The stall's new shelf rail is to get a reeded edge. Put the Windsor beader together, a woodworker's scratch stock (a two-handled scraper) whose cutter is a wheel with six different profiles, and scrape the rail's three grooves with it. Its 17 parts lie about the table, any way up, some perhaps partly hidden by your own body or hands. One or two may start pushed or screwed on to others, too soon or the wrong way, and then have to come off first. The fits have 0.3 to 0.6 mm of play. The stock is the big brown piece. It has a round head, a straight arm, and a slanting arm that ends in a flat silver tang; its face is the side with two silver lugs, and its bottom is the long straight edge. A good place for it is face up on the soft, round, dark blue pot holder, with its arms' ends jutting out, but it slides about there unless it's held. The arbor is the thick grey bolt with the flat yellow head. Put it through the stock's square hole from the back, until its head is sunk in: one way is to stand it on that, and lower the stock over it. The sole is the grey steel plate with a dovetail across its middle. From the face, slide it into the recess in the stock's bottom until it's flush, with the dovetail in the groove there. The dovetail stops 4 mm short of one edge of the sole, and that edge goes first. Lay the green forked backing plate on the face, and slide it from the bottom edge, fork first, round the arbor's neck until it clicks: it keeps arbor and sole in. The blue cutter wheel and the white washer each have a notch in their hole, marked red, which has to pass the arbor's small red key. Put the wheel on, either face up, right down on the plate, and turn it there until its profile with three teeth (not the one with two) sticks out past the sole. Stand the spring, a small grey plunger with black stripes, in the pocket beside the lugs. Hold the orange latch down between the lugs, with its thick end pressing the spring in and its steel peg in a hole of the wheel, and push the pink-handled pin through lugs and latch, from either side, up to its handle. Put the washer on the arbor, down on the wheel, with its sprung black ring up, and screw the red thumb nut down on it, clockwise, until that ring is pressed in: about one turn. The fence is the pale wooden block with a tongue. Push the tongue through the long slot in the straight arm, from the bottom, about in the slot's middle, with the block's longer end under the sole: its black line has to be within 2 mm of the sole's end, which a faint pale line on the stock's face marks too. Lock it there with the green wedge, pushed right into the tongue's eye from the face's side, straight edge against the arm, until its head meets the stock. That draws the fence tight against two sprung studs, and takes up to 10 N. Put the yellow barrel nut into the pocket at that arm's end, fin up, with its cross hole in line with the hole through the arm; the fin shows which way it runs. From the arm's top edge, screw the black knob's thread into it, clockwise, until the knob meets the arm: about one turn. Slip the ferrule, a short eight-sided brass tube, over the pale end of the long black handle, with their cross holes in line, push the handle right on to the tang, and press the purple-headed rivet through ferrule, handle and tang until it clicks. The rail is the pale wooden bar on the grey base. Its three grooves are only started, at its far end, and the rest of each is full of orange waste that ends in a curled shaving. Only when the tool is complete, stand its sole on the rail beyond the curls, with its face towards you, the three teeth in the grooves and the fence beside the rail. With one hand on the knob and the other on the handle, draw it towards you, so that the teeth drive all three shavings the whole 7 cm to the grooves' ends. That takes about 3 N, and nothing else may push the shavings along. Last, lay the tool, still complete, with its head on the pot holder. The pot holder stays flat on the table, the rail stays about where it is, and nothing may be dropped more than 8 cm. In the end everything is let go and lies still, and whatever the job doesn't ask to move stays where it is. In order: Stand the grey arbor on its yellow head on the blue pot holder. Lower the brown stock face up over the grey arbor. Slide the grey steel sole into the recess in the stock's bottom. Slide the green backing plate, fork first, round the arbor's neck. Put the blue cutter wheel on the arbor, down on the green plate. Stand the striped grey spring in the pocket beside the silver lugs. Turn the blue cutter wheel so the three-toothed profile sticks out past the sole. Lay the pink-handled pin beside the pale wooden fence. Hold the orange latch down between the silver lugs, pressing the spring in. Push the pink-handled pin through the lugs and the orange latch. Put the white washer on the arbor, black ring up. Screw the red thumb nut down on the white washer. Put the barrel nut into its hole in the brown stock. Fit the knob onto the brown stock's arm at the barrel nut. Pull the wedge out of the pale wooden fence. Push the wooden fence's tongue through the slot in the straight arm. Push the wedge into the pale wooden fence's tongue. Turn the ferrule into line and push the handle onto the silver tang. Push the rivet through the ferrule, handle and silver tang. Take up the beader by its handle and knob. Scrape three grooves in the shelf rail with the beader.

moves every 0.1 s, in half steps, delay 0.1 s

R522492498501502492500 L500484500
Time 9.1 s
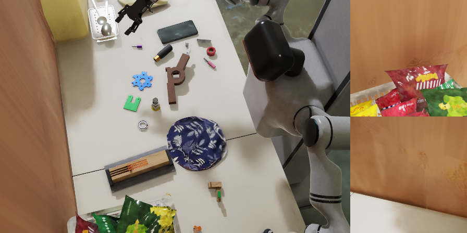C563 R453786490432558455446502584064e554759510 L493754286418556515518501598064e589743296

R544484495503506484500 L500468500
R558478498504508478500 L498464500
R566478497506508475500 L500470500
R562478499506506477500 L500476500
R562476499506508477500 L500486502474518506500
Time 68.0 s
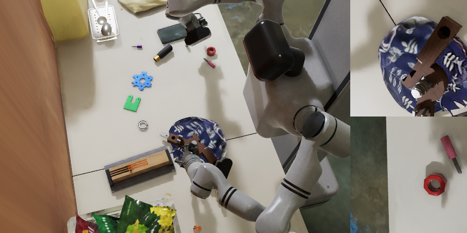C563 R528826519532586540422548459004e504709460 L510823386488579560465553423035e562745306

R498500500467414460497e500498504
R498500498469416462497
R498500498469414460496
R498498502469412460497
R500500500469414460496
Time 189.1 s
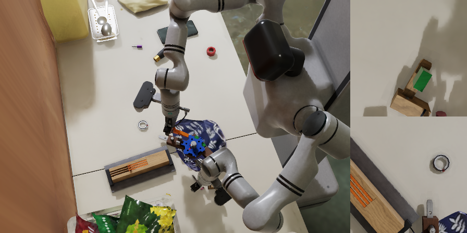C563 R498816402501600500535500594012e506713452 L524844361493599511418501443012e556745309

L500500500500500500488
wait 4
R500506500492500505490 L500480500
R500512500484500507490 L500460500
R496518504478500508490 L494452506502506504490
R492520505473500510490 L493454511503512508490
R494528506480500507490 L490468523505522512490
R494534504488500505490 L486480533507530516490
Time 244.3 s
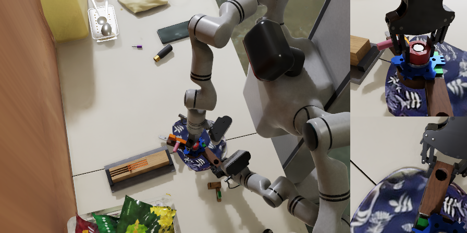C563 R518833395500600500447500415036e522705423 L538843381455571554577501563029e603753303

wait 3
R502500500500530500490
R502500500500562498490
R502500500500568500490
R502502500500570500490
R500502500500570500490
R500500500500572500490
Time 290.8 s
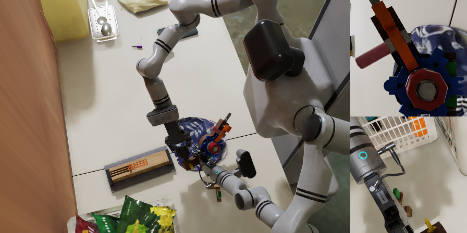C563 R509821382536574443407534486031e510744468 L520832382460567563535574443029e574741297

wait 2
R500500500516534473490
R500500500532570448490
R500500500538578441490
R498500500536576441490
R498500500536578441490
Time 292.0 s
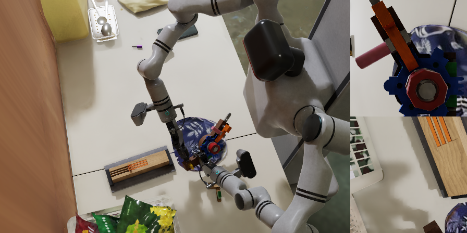C563 R509823382535574443529549582031e509740467 L520832382460567563535574443029e574741297

R500500502536578441490
R500500500536578441490
R500500500538578441490
R500500500538578441490
R500500500536576441490
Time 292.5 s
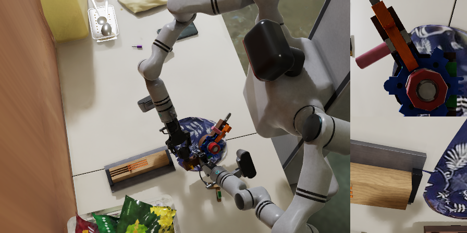C563 R509823382535575443591488539032e508737466 L520832382460567563535574443029e574741297

R500500502536576439490
R500500500538578439490
R502500500538578439490
R502500500538578441490
R502500500538578441490
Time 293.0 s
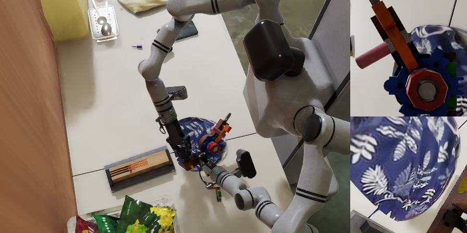C563 R510823382535574443566437459032e507734464 L520832382460567563535574443029e574741297

R502500500538576441490
R500500500538578441490
R500500500538578439490
R502500500536578439490
R502500498536578441490
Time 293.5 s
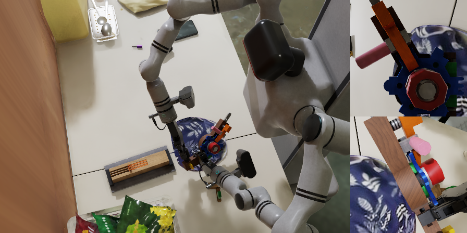C563 R510823381535574443478448418032e506730462 L520832382460567563535574443029e574741297

R502500498538576441490
R502498498538576439490
R502500498536578439490
R502500498536578441490
R500500498538578441490
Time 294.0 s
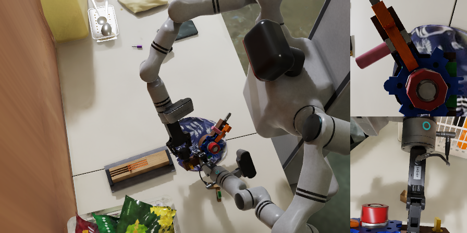C563 R510823381535574443411508455032e505727459 L520832382460567563535574443029e574741297

R500500498538576439490
R500500498536578439490
R502500498520542468490
R500498498504508494490
hold
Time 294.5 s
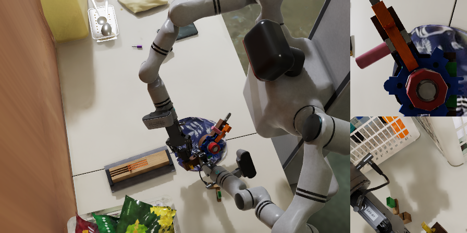C563 R510823380536574443412547506032e505725456 L520832382460567563535575443029e574741297

hold
hold
hold
R502500498500500500514
R502500498500500500508
R500500500500500500506
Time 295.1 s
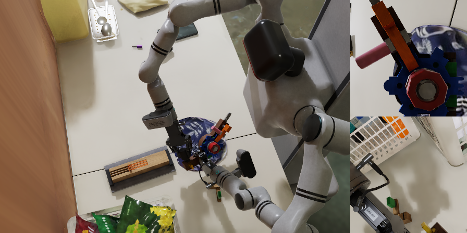C563 R510823380535574443412547507039e505725456 L520832383460566563535575444029e574741297

hold
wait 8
R493484511
R486468523
R473458536
R467456545
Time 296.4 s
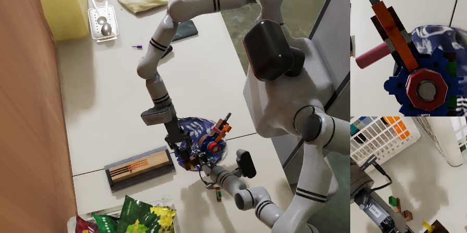C563 R508818384536574443412548506039e505722460 L520832382460567563535575443029e574741297

R464462553
R464468559
R462474559
R460474559 L500500500500498496490
R462474559 L500500500497494490490
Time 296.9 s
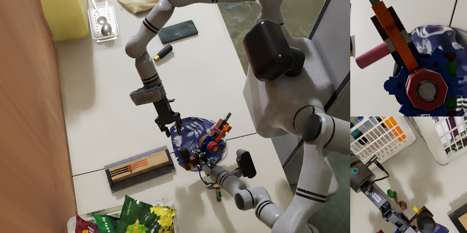C563 R499810398536574443412547506039e504716468 L520832382461567563536574443029e573741298

R464474559 L500500500497492488490
R464476559 L498500498497488484490
R464476561 L498500496494484478490
R468478554 L498498500495486480490
R473480546 L496500498492484478490
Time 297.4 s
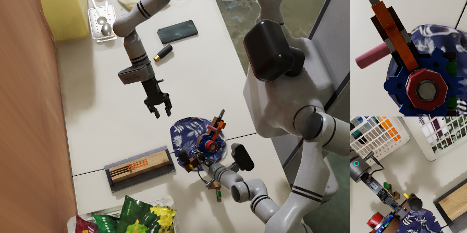C563 R490803412536574443412547506039e504716473 L520832382465575556553565446029e568739299

R477482540 L496502496490478473490
R490492523 L496498502490476473490e477510516
R500500506 L498498502490476475490e481518517
R504502498 L506504500492472473490
R502502498 L500502498488474475490
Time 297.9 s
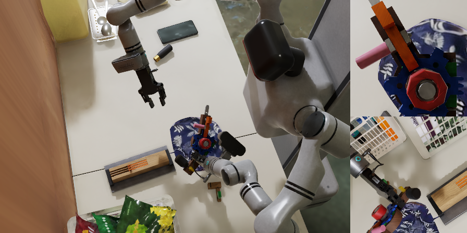C563 R486801418535574443412547507039e504717474 L520833380474587542578545456029e561739303

R504502500 L498500500488474477490
L498500500486474477490
L498502498486474477490
L496500500486474479490
L498500498485472481490
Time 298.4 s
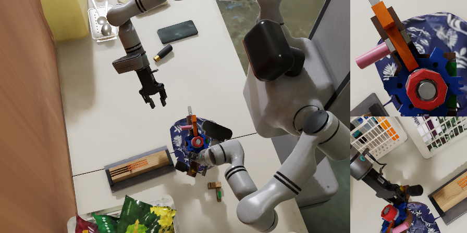C563 R487801418536574443412547506039e504718474 L519834380485595526594522475029e550739312

L498500498483472481490
L498500500483472481490
L498500498483472483490e468508552
L500500498483472485490e472510552
L502502498481472485490
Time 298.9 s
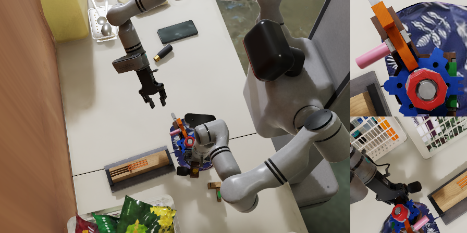C563 R487801418536574443412547506039e504718474 L519834379495600508600505500029e541740323

L502512500485482489490
L500520500492490495490
L504520496496494496490
L502516496
L500514496
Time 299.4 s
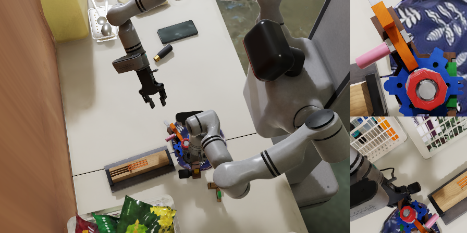C563 R487801418536574443412547506039e504718474 L519838379500600502600500510029e538742331

L502516494
L502516494
L502516494
L500512496
L500506494
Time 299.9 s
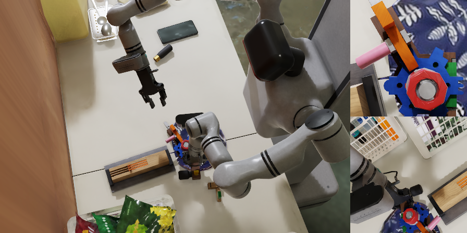C563 R487801418536574443412547506039e504718474 L519841379500600502600500510029e539744332

L502502494
L502500494
L502500494
L502500494
L500500494
hold
L500506498
L500512498
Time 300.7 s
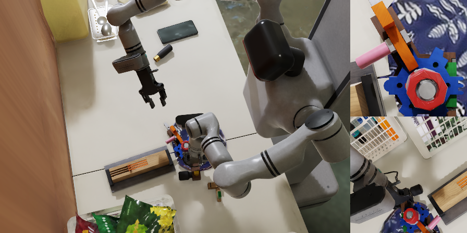C563 R487801418536574443412547506039e504718474 L519842378500600501600500510029e539744332

L500510502
L502504504
L502502504
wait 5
L502500502500500500514
L502500502500500500507
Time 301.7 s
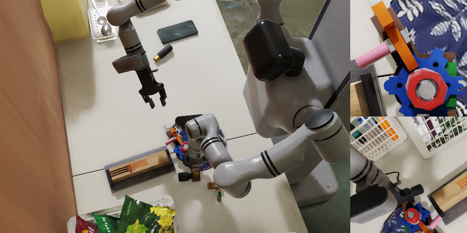C563 R487801418536574443412547506039e504718474 L519843378500600501600500510029e539745332

L502500502500500500505
L500500494
L500500494
L500500494
hold
hold
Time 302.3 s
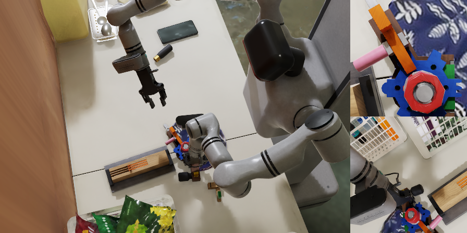C563 R487801418536574443412547506039e504717474 L519843379500600501600500510035e539744332

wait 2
R506498496502494502500 L498478500
R514496493502488506500 L498454500
R523494486503478510477 L501438492
R525492486503472512477 L507436481
R523490484503474510485 L517456459498500500492
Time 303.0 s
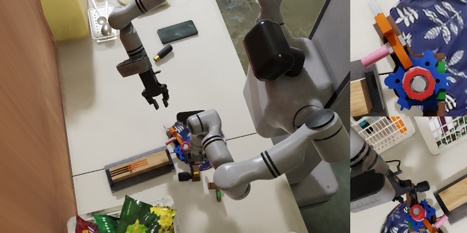C563 R491800415539577450409542494019e504713472 L520832377500600501600500510035e539740328

R521492488503478508500 L528474444498500500492
R519494489502480506500 L535484433498500500495
R512496493502488504500 L521492456
R515496491500486504500 L521492456e529498460
R520496493500480504500 L528486448
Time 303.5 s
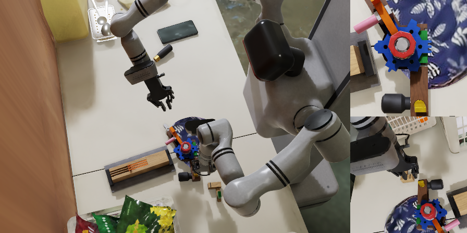C563 R496799413542580457409538481016e504710467 L527828365499600500600501509028e544735316

R519494489502480504500 L535484433
R515496489502486502500 L521488454
R515496491500486502500 L519490460
R516498493500484504500 L521488460
R517496491500486502500 L525490456
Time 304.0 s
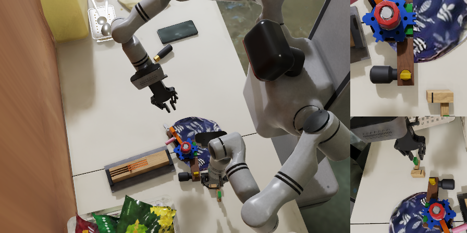C563 R500798411545581464412535468016e504708464 L534824352500600500600500509028e553732306

R513498491500488502500 L519490464
R512498493500490502500 L514492473
R510498493500492500500 L511494479500500500500
R508498495500494500500 L509494485
R508500495500494500500 L507496487
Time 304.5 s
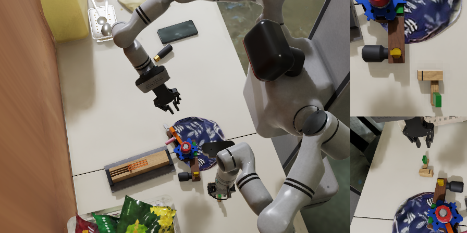C563 R502797410547582467414534462016e505708461 L538823345500600499600500509028e560728300

R508498495 L505496490
R506498496500496500500 L505496490
R506498496500494502500 L505496492
R506498496 L507496491e516502493
R504500498 L504498496e512506495
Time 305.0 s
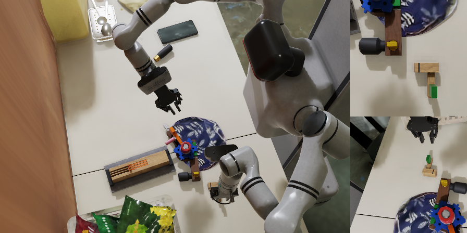C563 R503797409548582469416533458016e505707460 L540822342500600500600500509028e562727298

hold
hold
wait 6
L499516514
L498532526
L501544536
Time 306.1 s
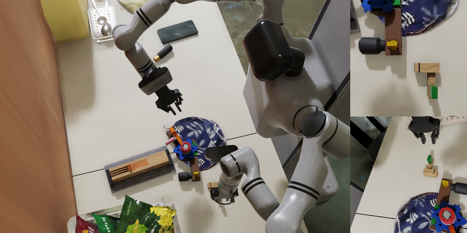C563 R503797409548582469415533458016e505707460 L539825344500600499600501509028e563730299

L498544534
L500530526
L499524518
L499526510
L501526508
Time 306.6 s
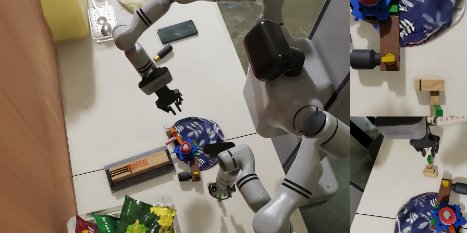C563 R503797409548582469415533458016e505707460 L539833349499600499600501509028e560738303

L502524506
L502520504
L502516502
L502514502
L502516502
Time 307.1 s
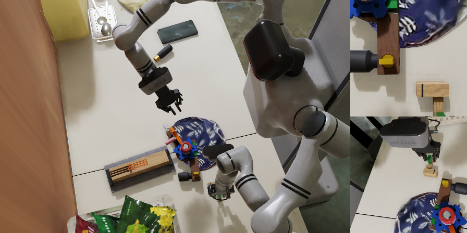C563 R503797409548582469415533458016e505707460 L539838349499600499600501509028e560741304

L502512502
L502510502
L502508502
L502506502
hold
